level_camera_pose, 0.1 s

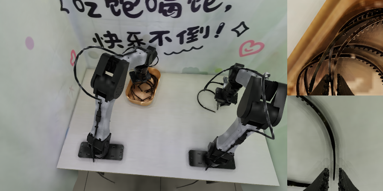R 405 801 431, 0 100 0, 94 0 -33, 14. L -24 795 554, -15 98 9, 93 11 34, 12. Camera 824, 1 86 51, 100 -1 0
R601700358500600500594500467014 L494699388485598509593511534012

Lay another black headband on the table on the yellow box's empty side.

L494698388486599509593510534000
